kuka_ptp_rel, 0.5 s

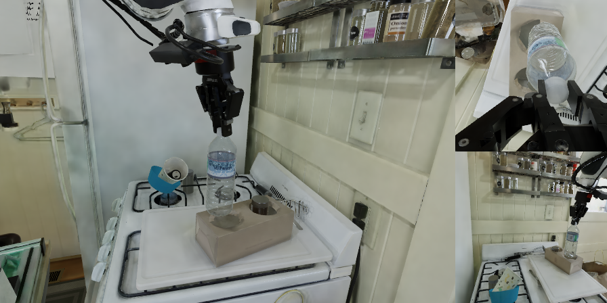R joints -2 -20 -7 -130 1 121 -18, 487 -71 330, 18 3 -98, -14 99 0, 27. Camera 248 -551 451, 45 84 -30, 89 -45 4

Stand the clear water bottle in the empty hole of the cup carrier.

PTP_REL {A1 -0.16, A2 -0.04, A3 -0.11, A4 0.02, A5 -0.33, A6 -0.28, A7 -0.27}
GRIP(0.5)
